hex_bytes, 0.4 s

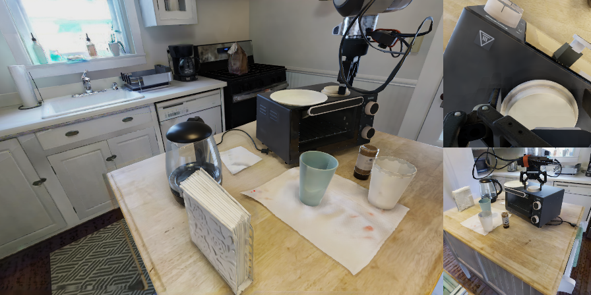R 403 207 727, 0 100 0, -64 0 -77, 88. Camera 422, -3 48 88, 100 6 0

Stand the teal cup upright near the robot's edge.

8B493B5F17DB7F480473A
